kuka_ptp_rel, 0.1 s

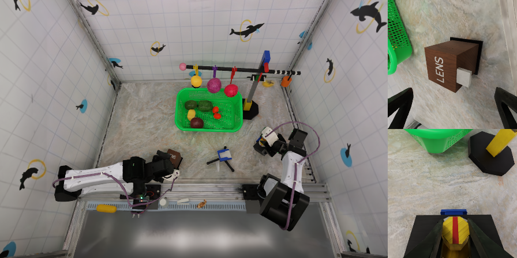R joints -30 53 28 -34 -38 -67, 236 -321 100, 66 33 -68, 64 -72 27, 23. L joints -79 43 37 -63 -28 39, 108 167 123, 53 -22 -82, -76 31 -57, 88. Camera -177 1 945, 50 4 -87, 1 -100 -4

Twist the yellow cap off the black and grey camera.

R: PTP_REL {A1 -2.88, A2 2.50, A3 -0.89, A4 3.20, A5 -2.75, A6 1.90}
R: GRIP(0.0)
L: GRIP(87.8)
